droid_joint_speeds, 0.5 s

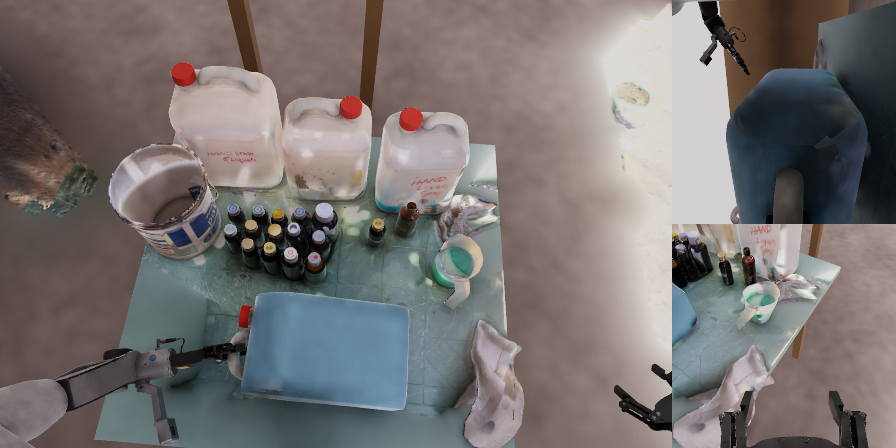R joints -74 48 84 -95 47 17 73, 262 -532 292, 71 40 -58, 50 -86 2, 70. L joints -56 68 120 -83 59 -21 73, 285 179 122, 25 -97 3, 1 -3 -100, 24. Camera 146 -30 1109, 41 3 -91, 8 -100 0

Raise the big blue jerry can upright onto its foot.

[0.00, -0.01, -0.02, -0.02, 0.00, -0.01, -0.01, 0.57, 0.00, 0.00, 0.00, 0.00, 0.00, 0.00, 0.00, 1.00]
